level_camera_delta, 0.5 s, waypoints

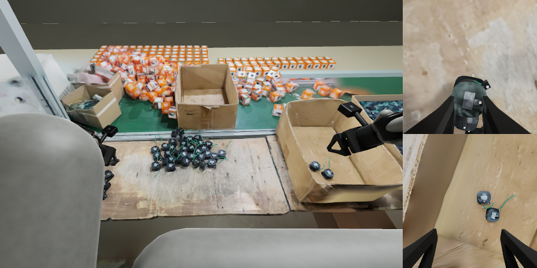R 442 481 415, -14 90 42, 95 0 32, 66. L -354 635 471, 9 94 32, 95 1 -30, 26. Base. Camera 696, 0 72 70, 100 0 0

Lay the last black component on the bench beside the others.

R500500500500502499501 L483536501500500500486 B500500500
